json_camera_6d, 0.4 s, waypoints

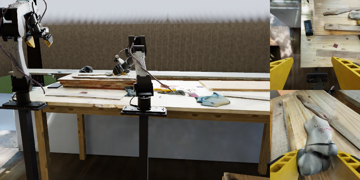R -128 -115 1560, -64 57 52, 55 -13 83, 60. L -574 -274 1302, 8 76 65, 99 0 -13, 94. Camera 326, 0 -97 -22
{"right": {"position": [-0.128, -0.115, 1.560], "rotation": [-0.535, -0.814, 0.227, 0.548, -0.129, 0.826], "gripper": 0.060}, "left": {"position": [-0.574, -0.274, 1.302], "rotation": [0.101, -0.650, 0.753, 0.992, 0.005, -0.128], "gripper": 0.094}}

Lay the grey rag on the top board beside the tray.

{"right": {"position": [-0.111, -0.122, 1.557], "rotation": [-0.545, -0.815, 0.195, 0.548, -0.171, 0.819], "gripper": 0.059}, "left": {"position": [-0.574, -0.275, 1.302], "rotation": [0.101, -0.651, 0.753, 0.992, 0.005, -0.129], "gripper": 0.094}}
